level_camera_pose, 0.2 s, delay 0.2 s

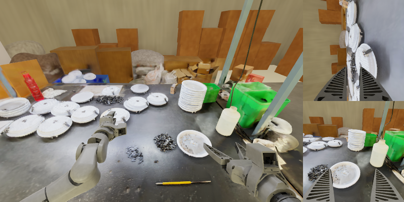R 283 428 327, -1 39 92, 100 0 1, 119. L -230 469 574, -9 30 95, 0 95 -30, 37. Base. Camera 586, 0 54 84, 100 1 0
R571607332499539592600500501119 L443617394491530595500595470037 B500500500

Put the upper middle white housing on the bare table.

L446625386483523596503597477026
